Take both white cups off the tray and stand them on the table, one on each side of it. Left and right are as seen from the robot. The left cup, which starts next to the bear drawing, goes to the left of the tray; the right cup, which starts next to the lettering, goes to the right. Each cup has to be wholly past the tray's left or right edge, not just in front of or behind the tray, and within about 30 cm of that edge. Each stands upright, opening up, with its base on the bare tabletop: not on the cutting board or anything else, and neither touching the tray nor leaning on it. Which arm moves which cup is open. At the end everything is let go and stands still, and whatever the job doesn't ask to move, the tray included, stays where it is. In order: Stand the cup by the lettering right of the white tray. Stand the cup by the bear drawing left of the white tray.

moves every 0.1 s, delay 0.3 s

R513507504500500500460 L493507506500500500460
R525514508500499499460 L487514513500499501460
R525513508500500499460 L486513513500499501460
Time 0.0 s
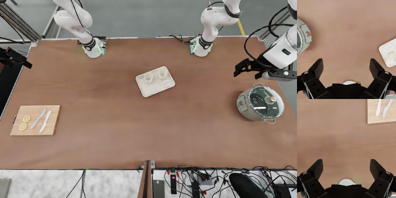C571 R352615331501600501400501508087e361567447 L612619320503600505401502515089e624568435

R533516511499500499476 L482515518499498502473
R537516515498501498493 L479514523498498502488
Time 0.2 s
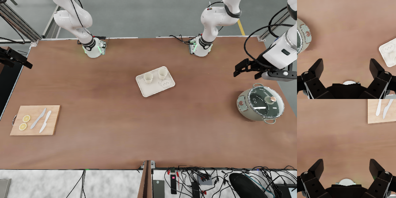C571 R354616331501600502400501507068e362567447 L611621320503600506401502515073e624567435

R543518518497501498500 L477516527498497502500
R535513517497501498500 L481512525498497502500
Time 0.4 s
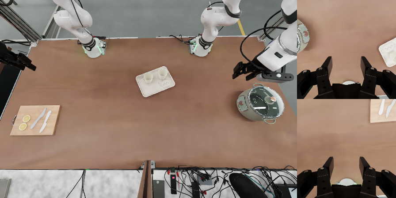C571 R357619332501600503400501506046e362567447 L609624321502600506401501515048e624567436

R537514518498502497500 L481513526498497502500
R538515519498502496500 L481514526498497502500
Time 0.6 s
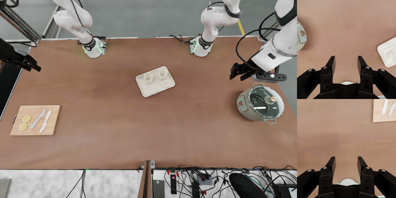C571 R362622333501600503400501505044e363567449 L606626323502600506401501514046e623567438

R543519519498502496500 L478517528498497502500
R535515516498501497500 L482513524498498502500
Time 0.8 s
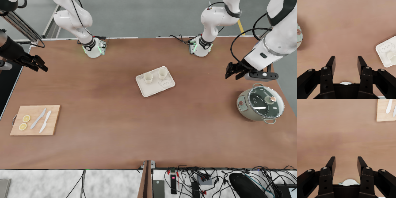C571 R367625335501600503400500505044e363567451 L603629326501600506401500514046e623566441

R536515517498501497500 L481514524498498502500
R538516517498502496500 L481514525498497502500
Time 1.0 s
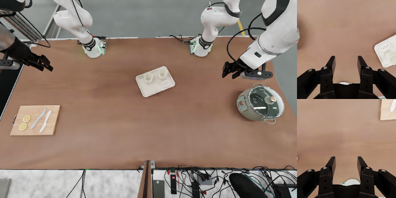C571 R372628336502600503400502505044e363567453 L601631328500600506401500513046e623566444

R543518518497502496500 L478517527498497503500
R535514516498502497500 L482513523498497502500
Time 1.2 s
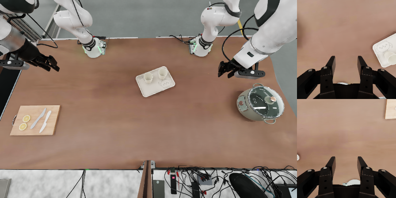C571 R377630338502600503400501504044e364567455 L598634331500600506401499513046e623565446

R536514517498502497500 L482513524498497502500
R537515518498502496500 L481514525498497502500
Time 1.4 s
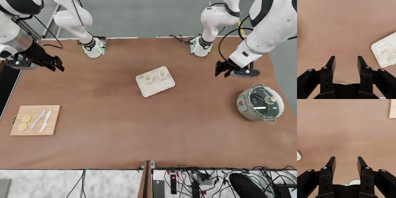C571 R382633340503600503400503504044e364567456 L595637333499600506401498512046e623565448

R542517518498502496500 L478516527498497503500
R534513516498502497500 L483512523498497502500
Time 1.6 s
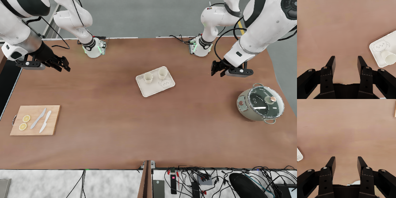C571 R387636341503600503400503503044e364567457 L593639336499600505401498512046e623565450

R535514517498501497500 L483513524498497502500
R537514517498501496500 L482513524498497502500
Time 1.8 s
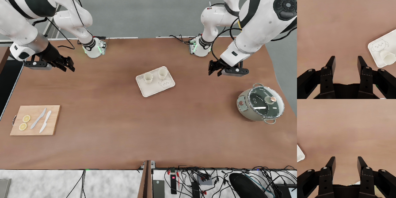C571 R393639343504600503400504503044e365567458 L590642339498600505401497511046e623565452

R541517518498502496500 L478516526498497502500
R533513516498502497500 L483512522498497502500
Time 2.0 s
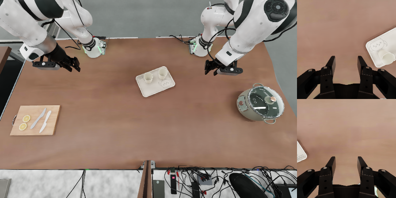C571 R397642345504600503400504502044e365567459 L587645341497600505401497510046e623564454

R534513517498502497500 L482513523498497502500
R536514517498502496500 L482513524498497502500
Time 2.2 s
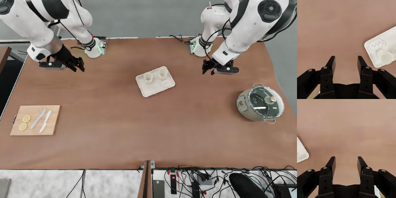C571 R403645346505600502400505502044e365567459 L585648344496600505401496510046e622564456

R541516518498502496500 L479515526498497503500
R533512516499502497500 L484511522498497502500
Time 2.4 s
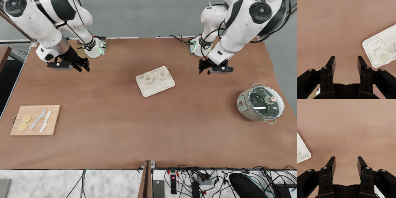C571 R407647348505600502400505501044e366567460 L582650346496600505401495509046e622564457

R534513516499502497500 L483512523498497502500
R536514515499502496500 L483513523498497502500
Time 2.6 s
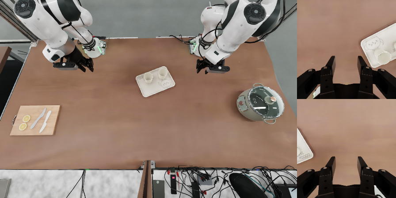C571 R413650350506600502400506501044e366567460 L579653349495600505400495508046e622564458

R541518515499502496500 L480515525498497503500
R534515513499502497500 L484511522498497502500
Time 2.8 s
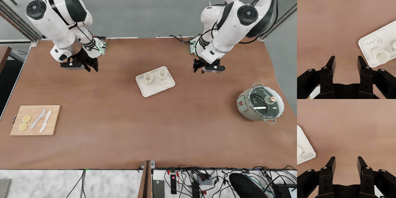C571 R417653352506600502400506501044e367567460 L577656351494600505400494508046e622564460

R536516513500502497500 L484512522498497502500
R538518512500502497500 L483512523498497502500
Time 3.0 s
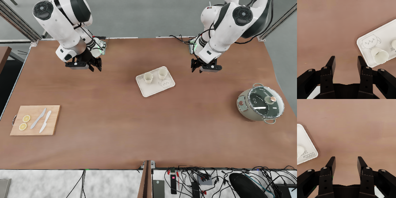C571 R422655354507600501400507501044e367567460 L574658354493600505400493507046e622564461

R543520513500502496500 L480515525498496502500
R536517510500502497500 L484511522498497502500
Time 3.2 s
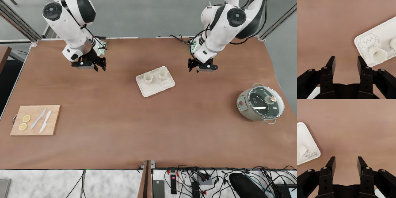C571 R427657356507600500400507500044e368567460 L571661356493600505400493507046e622565462

R537518511501502497500 L484512522498497502500
R539518511501502497500 L483512522497497502500
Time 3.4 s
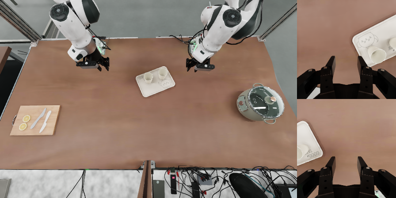C571 R432660357508600500400508500044e368567459 L568664359492600505401492506046e622565462

R544520512500501496500 L481515524497496502500
R536516510500501496500 L485511521498497502500
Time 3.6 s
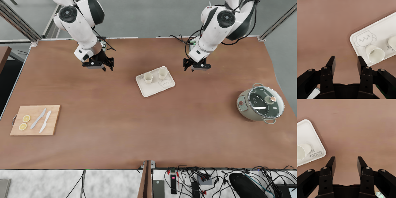C571 R436663359508600500400508500044e369567458 L566666361492600505401491505046e622565463

R537518512501502497500 L485512522498497502500
R538518512501502497500 L485513521498497502500
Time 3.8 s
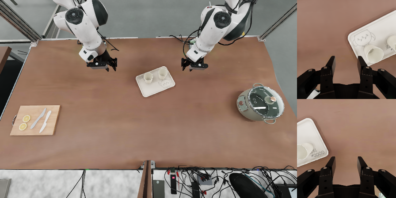C571 R442666360509600500400509499044e370567456 L563669364491599504401491504046e622565464

R543520513501502496500 L482516522498497502500
R536516511501502497500 L486512519498497502500
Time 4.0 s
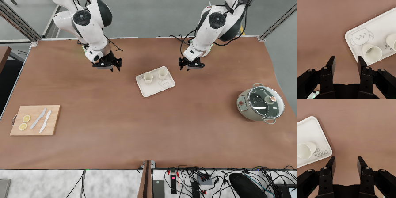C571 R446668362510600500400510498044e372567455 L560672366490599504401490504046e621565464

R537518511501502497500 L485514519498497502500
R538519510501502497500 L484516519498497502500
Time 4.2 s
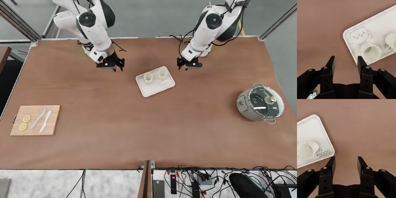C571 R451671364510599500401510498044e373567453 L558675369489599504401489503046e621565464

R543521510500501497500 L482520520498497502500
R536517508 L485516517499497502500
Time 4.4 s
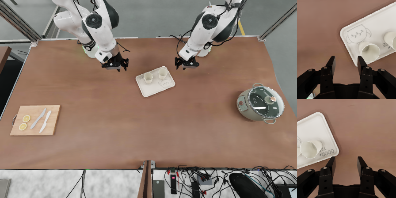C571 R456674366511599500401511498044e374568451 L556677371489599503401489503046e621565465

R536519507 L484519516499497502500
R536521505 L483521515499497502500
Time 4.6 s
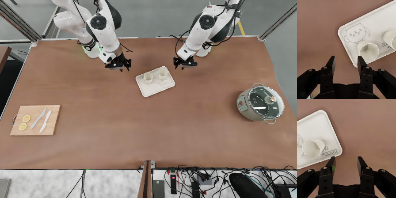C571 R461677368513599500401513498044e376568448 L553680374488599502401488502046e621565465

R539525505499501499500 L480526516500497503500
R533520503 L483522513500497502500
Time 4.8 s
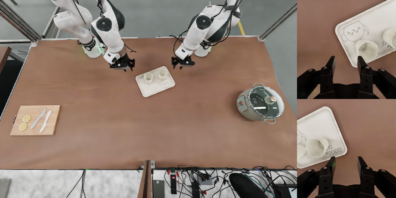C571 R466681370514599501401514498044e377569446 L551682376488599502401488502046e620565465

R533524503 L484525512501497502500
R532526502 L483527511501497502500
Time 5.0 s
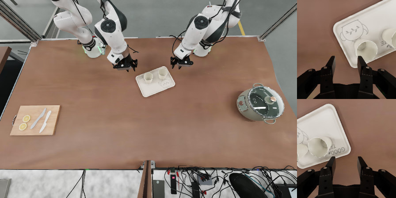C571 R470684371514599501401514498044e379570443 L549685378487599501401487501046e620565464

R534529502 L482530512500497502500
R530525502 L484526511
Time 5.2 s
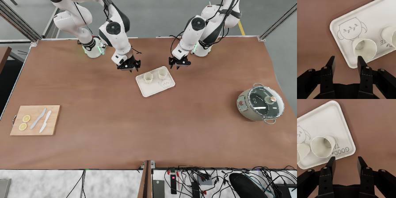C571 R475688373515599501401515498044e381571440 L547689380486599501401486500046e619565463

R525524501 L486524509
R520522498 L489521506
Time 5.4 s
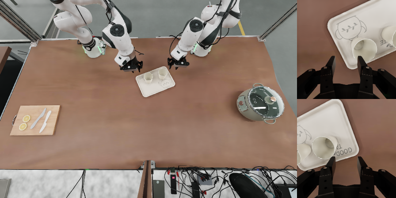C571 R478692374515599501401515498044e383572436 L546692381486599500401486500046e618565460

R516519497 L491518504
R514517497 L493516504
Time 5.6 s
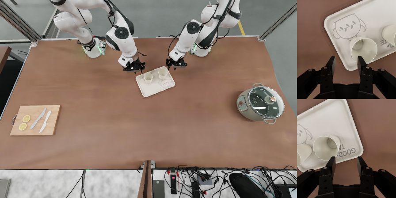C571 R482696375515599502401515498044e386574433 L544696383485599500401485499046e616565458

R513514497 L494514503
R511511496 L495512503
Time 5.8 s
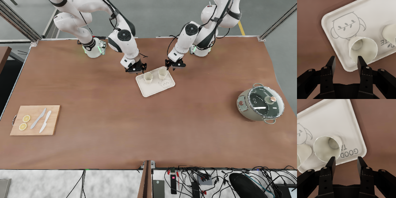C571 R483699375515599502401515498044e387575430 L543699383485599500401485499046e615565456

R510509495 L495511502
R509508495 L496510502
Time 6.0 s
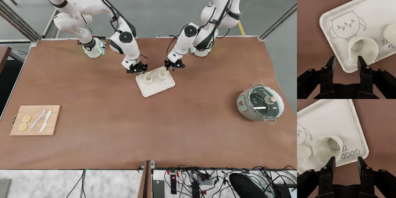C571 R485702376515599502401515498044e389576429 L542701384485599501401485499046e614565454

R509508495 L496510502
R509508495 L496510502
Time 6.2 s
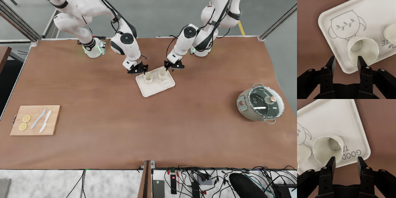C571 R485704376515599502401515498044e389577427 L541702384484599501401484498046e614565452

R508506495 L497508502
R507504495 L498505501
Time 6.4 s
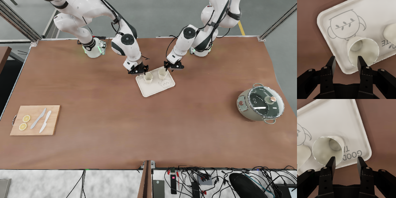C571 R486705376515599502401515498044e390577427 L541703384484599501401484498046e613566451

R506501495 L499503501
R505500495 L499502500
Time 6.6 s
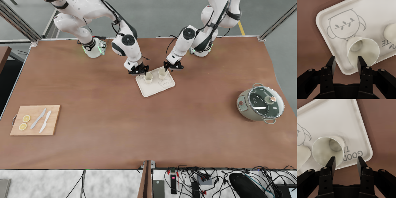C571 R487706376515599502401515498044e391578426 L541704384484599501401484498046e613566450

R505499496
R503500497
